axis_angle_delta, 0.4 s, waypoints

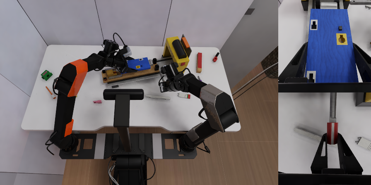R 272 -202 99, 45 13 -88, 24 -97 -2, 18. L 399 -32 117, 18 -83 -52, -97 -23 3, 76. Camera -178 -37 896, 46 -2 -89, -1 -100 2

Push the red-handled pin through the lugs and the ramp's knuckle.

right position: 1.6 0.8 0.1; rotation: -0.36 -0.48 0.80 0.5; gripper: 0.0
left position: 0.0 0.0 0.0; rotation: 0.18 0.29 0.94 0.3; gripper: 6.2
